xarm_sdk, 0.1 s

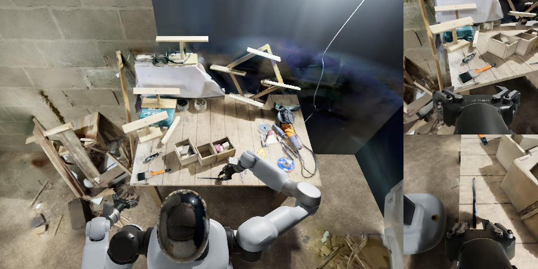R 450 -154 11, 2 51 -86, 100 -3 1, 30. L 309 347 130, 79 -21 -58, -27 -96 -2, 102. Camera -146 -48 1369, 56 0 -83, 0 -100 0
right.set_servo_cartesian([449.9, -153.8, 11.2, 179.6, -30.7, 88.7])
right.set_gripper_position(252)
left.set_servo_cartesian([309.4, 347.0, 129.8, -178.4, -54.6, -17.0])
left.set_gripper_position(850)

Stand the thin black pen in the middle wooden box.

right.set_servo_cartesian([449.7, -154.2, 9.4, 179.9, -30.3, 88.4])
right.set_gripper_position(254)
